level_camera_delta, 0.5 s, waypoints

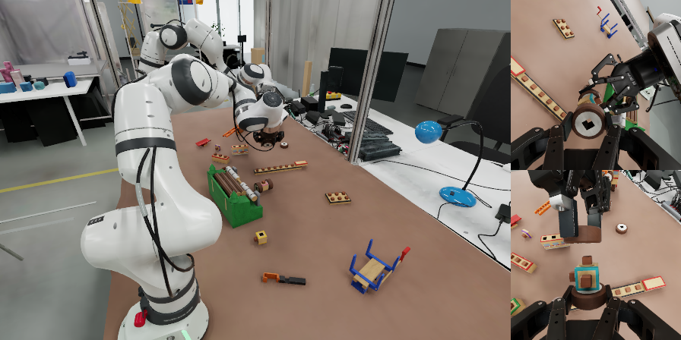R 58 544 1104, 0 80 60, 100 -1 3, 52. L 51 485 1176, 4 61 -79, -48 -68 -55, 52. Camera 716, 0 53 85, 100 0 0

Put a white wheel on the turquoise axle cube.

R499502496499500501459 L506508494499500499460
